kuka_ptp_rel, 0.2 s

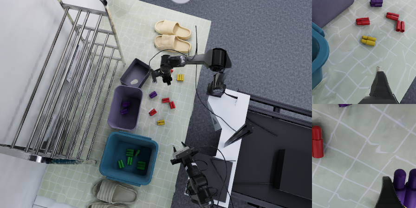R joints 6 97 -66 -1 64 -23, 307 -272 78, -3 -6 -100, 51 -86 3, 43. L joints -56 37 -23 10 24 -16, 146 112 178, 50 -64 -58, -77 -64 5, 43. Camera 239 219 1309, 6 -25 -97, -97 -26 0

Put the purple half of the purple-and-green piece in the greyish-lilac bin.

R: PTP_REL {A1 0.59, A2 -0.32, A3 -0.93, A4 -0.02, A5 -0.02, A6 1.03}
R: GRIP(0.0)
